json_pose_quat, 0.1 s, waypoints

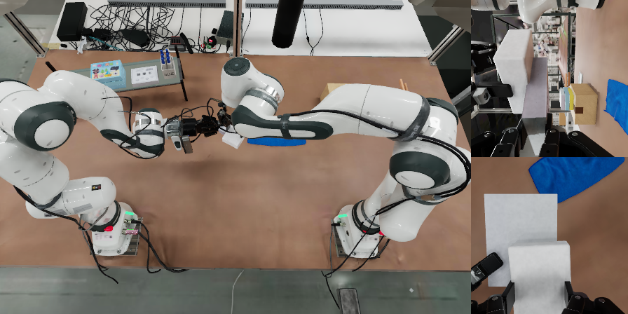R 277 12 302, 1 0 -100, -50 -86 0, 59. L 332 56 264, 9 -100 0, 0 0 -100, 25. Camera -204 25 1159, 40 -2 -91, 1 -100 2
{"right": {"position": [0.277, 0.012, 0.302], "rotation": [0.001, 0.966, -0.260, 0.004], "gripper": 0.059}, "left": {"position": [0.332, 0.056, 0.264], "rotation": [0.031, -0.032, 0.708, -0.705], "gripper": 0.025}}

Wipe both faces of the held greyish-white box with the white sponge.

{"right": {"position": [0.288, 0.005, 0.300], "rotation": [0.003, 0.968, -0.252, -0.001], "gripper": 0.020}, "left": {"position": [0.331, 0.056, 0.264], "rotation": [0.033, -0.028, 0.706, -0.706], "gripper": 0.000}}
